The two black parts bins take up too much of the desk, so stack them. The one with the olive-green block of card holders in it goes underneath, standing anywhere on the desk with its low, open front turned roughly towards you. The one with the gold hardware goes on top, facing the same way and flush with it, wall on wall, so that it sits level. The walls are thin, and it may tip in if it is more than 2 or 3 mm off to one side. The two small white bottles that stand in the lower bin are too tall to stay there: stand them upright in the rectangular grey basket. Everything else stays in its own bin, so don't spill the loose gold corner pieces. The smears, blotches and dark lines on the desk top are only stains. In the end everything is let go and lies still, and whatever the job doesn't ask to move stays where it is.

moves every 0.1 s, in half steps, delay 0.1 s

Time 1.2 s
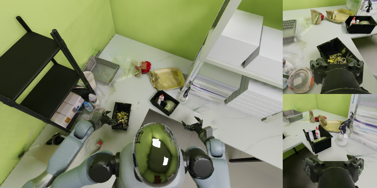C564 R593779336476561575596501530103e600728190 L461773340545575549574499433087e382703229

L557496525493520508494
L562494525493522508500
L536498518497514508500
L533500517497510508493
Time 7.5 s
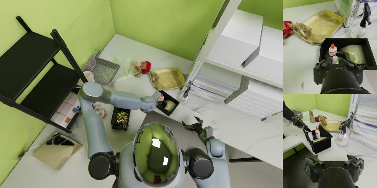C564 R593779336476561575596501530103e600728190 L543782374533583545578502438020e437679338

L506398504503474496490e504476498
L481406516502468499490e493480495
L461412530502466499490
L449446545502476499490
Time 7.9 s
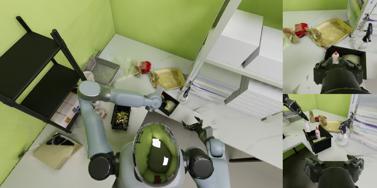C564 R593779336476561575596501530103e600728190 L540764376523583551590502457020e436674337

L446478544502486499490
L440496545500486500490
L462494532500490500490e471512492
L460496533500490500490e471514492
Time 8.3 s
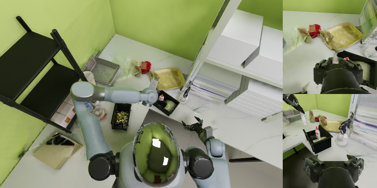C564 R593779336476561575596501530103e600728190 L529759384516583554595502468020e430672334

L452500537499490498490
L439500548502488499490
L460500531502492499490
L461500528500492500490
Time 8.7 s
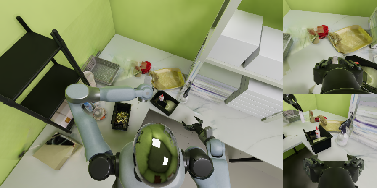C564 R593779336476561575596501530103e600728190 L519759392513582555597502475020e424674332

L450500538500490500490
L437500549500486500490
L459498534500490500490
L460498531500490500490
